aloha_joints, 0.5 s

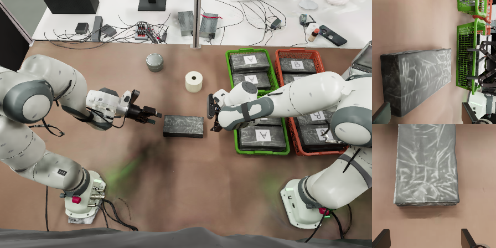R joints 33 15 18 -139 31 167 -70, 340 -95 83, 1 33 -94, 100 -1 1, 88. L joints -16 8 -10 -152 -100 128 67, 333 191 112, -1 -86 -50, -2 -50 86, 88. Camera -171 12 1095, 44 3 -90, 4 -100 -1
[-0.283, 0.137, -0.166, -2.648, -1.746, 2.233, 1.166, 1.00, 0.578, 0.259, 0.318, -2.424, 0.544, 2.908, -1.217, 1.00]

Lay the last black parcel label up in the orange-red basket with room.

[-0.295, 0.193, -0.176, -2.616, -1.788, 2.248, 1.198, 1.00, 0.556, 0.319, 0.349, -2.412, 0.576, 2.945, -1.262, 1.00]
